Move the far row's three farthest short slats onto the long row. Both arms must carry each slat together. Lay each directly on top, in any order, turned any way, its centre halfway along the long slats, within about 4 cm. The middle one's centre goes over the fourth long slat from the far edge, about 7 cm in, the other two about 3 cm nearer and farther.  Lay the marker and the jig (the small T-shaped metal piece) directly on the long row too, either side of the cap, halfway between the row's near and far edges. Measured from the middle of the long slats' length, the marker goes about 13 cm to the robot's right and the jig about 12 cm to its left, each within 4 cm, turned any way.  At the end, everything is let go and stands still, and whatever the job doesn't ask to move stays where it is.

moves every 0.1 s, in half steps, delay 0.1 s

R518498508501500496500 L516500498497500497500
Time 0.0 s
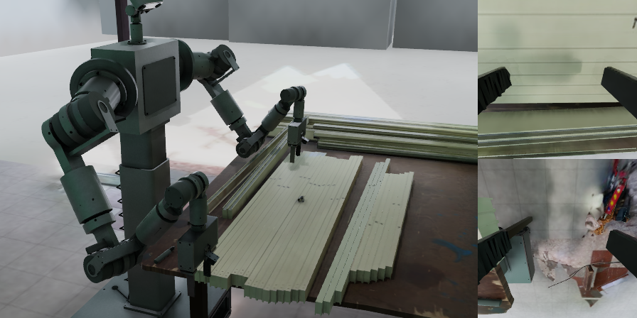C520 R474710563499600500464499407096e423693575 L566708814497600500465499406096e521692834

R537498514502502493500 L531498497495498493500
R561496527502504489500 L552496496493496488500
R581494534503504484500 L570496493489496483500
R592492541504502482500 L583494493487496481500
R597490543506504481500 L592494494486494480500
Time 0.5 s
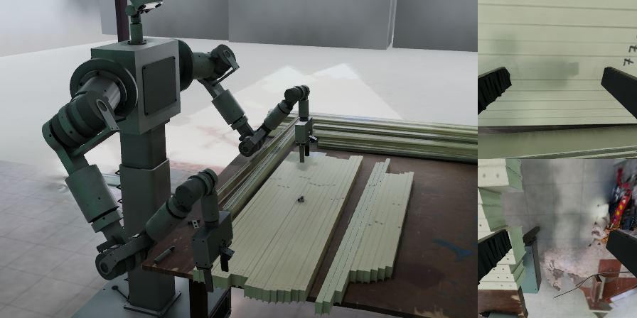C520 R489709569510600501462504407096e429692581 L579708812508599493468495405096e523691837

R599490545506504481494 L593494493485494478494
R601492544505504479494e535490536 L592494494485496478494
R599492543505504479500e530490536 L592494494486494480500
R597492543504504482500 L592494494486494480500
R599492545504504482500 L593494492486496480495
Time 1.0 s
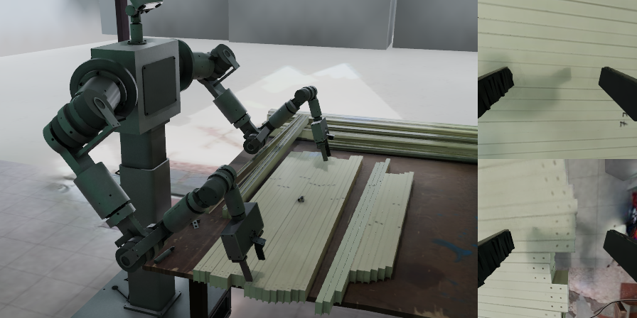C520 R516707580529596504461516409090e439689592 L605706810529594480471488405091e526689841

R599490545506502481500 L593494492486494480495
R598490545506502481494 L592494494485494478500
R597492543504504482494 L592494494485494478500
R599492543504504482500 L591494492486494480500
R599490545505504479500 L593494492486496480500
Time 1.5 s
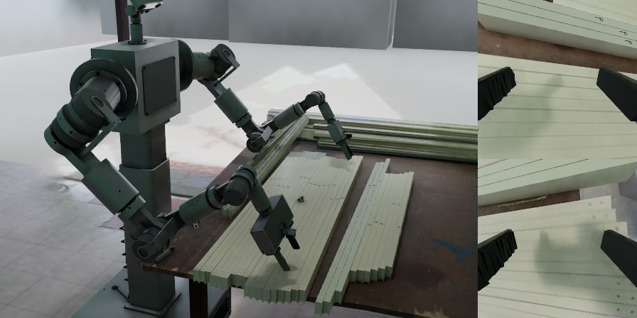C520 R544705590546589506461526412085e446685602 L630704807548582470473481406086e528688841

R598490545505504479495 L593494492485496478494
R598492545504504482495 L591494492485494478494
R597492543504504482500 L591496492487494481500
R597490543506504481500 L592498490487496481500
R600496536505504483500 L588502485488496485500
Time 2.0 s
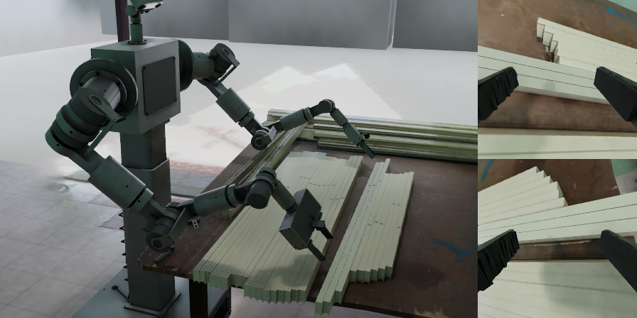C520 R571703601563578507464537414080e453680610 L656703805565566462473474407081e533685838

R602500529503502484500 L583508482491496488500
R590506514502502489500 L572508480495498491500
R581512500502500495500 L560512478
R572514488 L556514477
R565516480 L553514476
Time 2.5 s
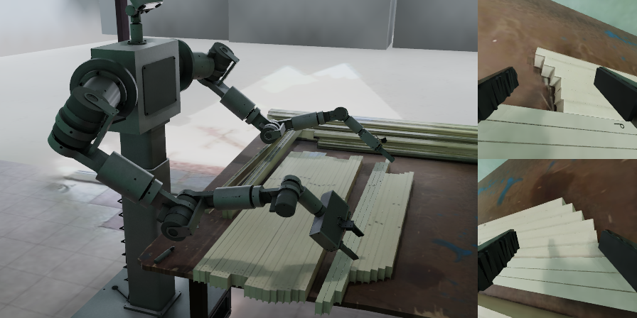C520 R595705605570571508467542416080e463670610 L675706800571558460473471408081e542678833

R551512481 L542510480
R539508486 L531506486
R521504492 L516502492
R504500499 L506500498
hold
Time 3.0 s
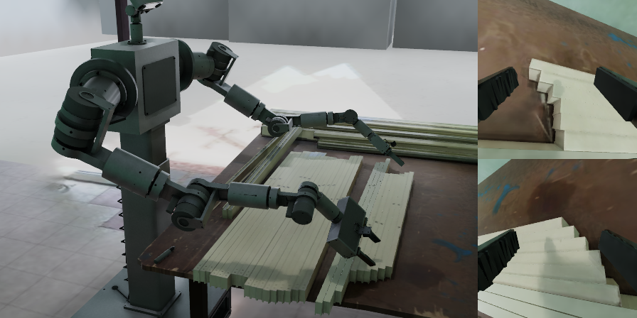C520 R606707602570571508467543416080e471659605 L684708796571558460473471408081e549670829

hold
hold
R504510492499500498478 L498508490499500498484
R506520487499502498478 L499516479499500498484
R506526483500502500474 L497524475500500500482
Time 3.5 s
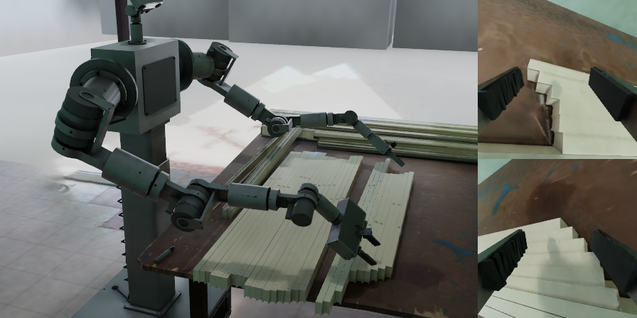C520 R606709601571570507467543416061e471660604 L684709795571558460472471408067e548670828

R506526483502500499480 L497526475500500500486
R504526488500500500488 L498524482500500500494
R504526492500500500494 L498522490
R503520497 L498520494
R501518502 L499518496
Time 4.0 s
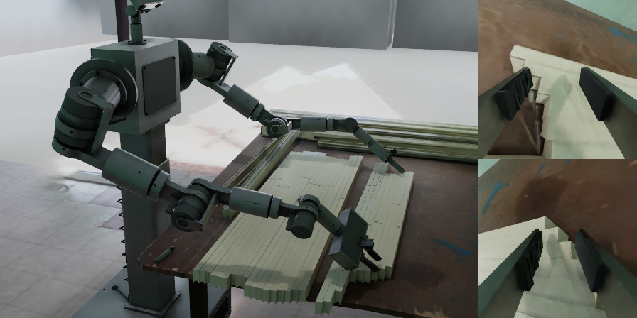C520 R607716598571570507467543416032e472658601 L683715791572557460472471408049e548671826

R502512506 L498512494
R503504508 L495504493
R503500508 L495500493
R503500509 L497500491
R502500506 L498500494
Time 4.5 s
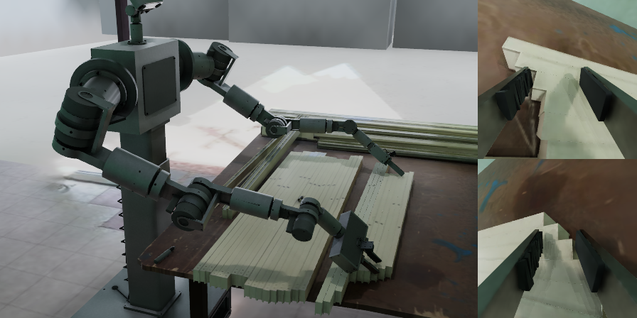C520 R608718599571570507467543416033e473657601 L683717789572557460472471408049e547671825

hold
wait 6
R501496502497500503500 L499498496502502499500
R501494504491500505500 L499496496506506498500
R502490506485500506500 L497492497511508494500
R502488506483500506500 L497486497512510493500
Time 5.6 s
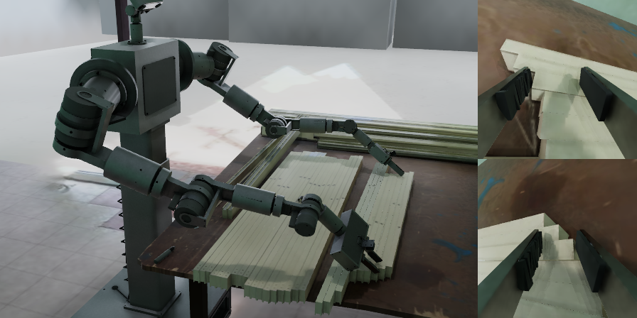C520 R608717599569572503466537414033e474655601 L682716789571558460469475408050e547671825

R502478506487500505500 L497480497509508495500
R502472506489500504500 L499472498505504496500
R501458504494500502500 L497462497
R501444504 L499450496
R501454504498502501500 L499456498
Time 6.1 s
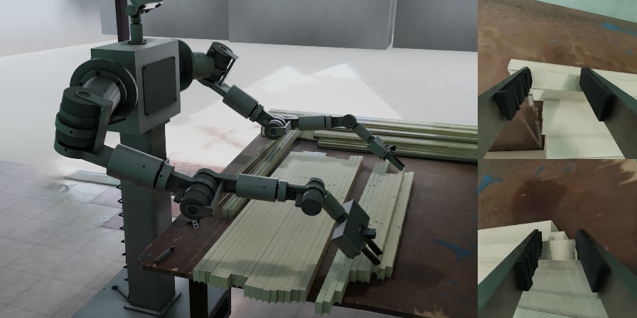C520 R608710599566575496464527410033e476651604 L682709789572558461464482408050e547672826

R501464502 L499466498
R503480503 L499484498
R503494503 L501496497
hold
hold
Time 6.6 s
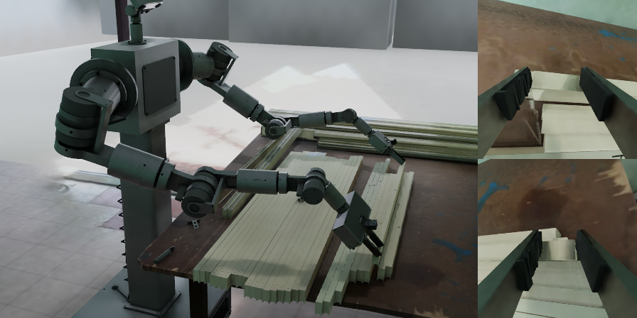C520 R608704599566575495464526410034e476651606 L682703789572558461464482408050e547672826

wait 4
R484498508 L482500502
R466498512 L462498507
R443502519 L436502517
R426502525500498500500 L418502521
R417502528 L409504525502500499500
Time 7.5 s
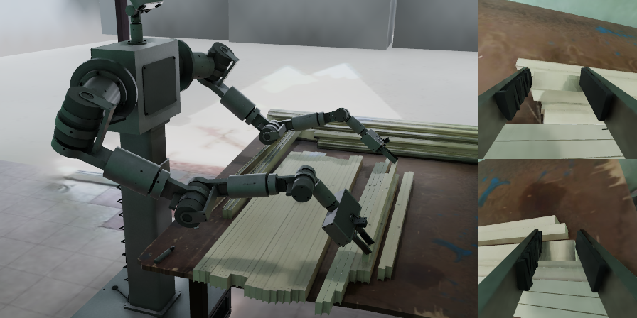C520 R599703602566575495464526410034e470662610 L672702792572557461464482408050e539679830

R413502530 L405502526
R411502530500498500500 L405502524
R410500529 L405502524
R410500529498498501500 L403504527
R411502530 L403502527
